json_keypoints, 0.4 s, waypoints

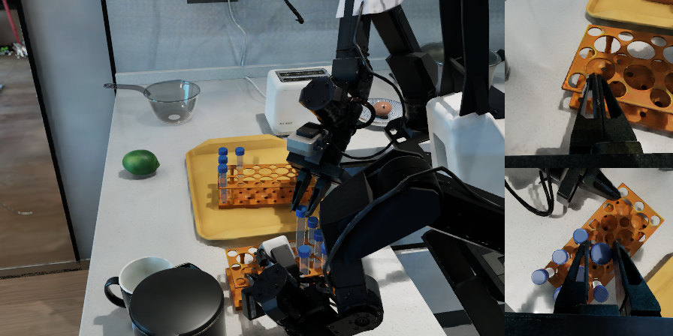R 340 63 167, 45 50 -74, 73 -68 -1, 20. L 430 120 67, 38 -88 -30, -92 -39 -4, 0. Camera 491 745 658, -8 -85 -51, -100 10 0
{"right": {"points": [285.3, 3.5, 256.0, 324.8, 76.9, 167.3, 354.4, 49.4, 166.9]}, "left": {"points": [384.2, 224.9, 102.6, 420.4, 115.9, 66.5, 438.8, 123.6, 67.3]}}

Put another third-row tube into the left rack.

{"right": {"points": [284.7, 3.1, 226.0, 327.6, 72.3, 136.6, 349.5, 52.1, 136.5]}, "left": {"points": [378.5, 226.8, 93.3, 413.8, 118.8, 53.4, 432.2, 126.7, 53.4]}}
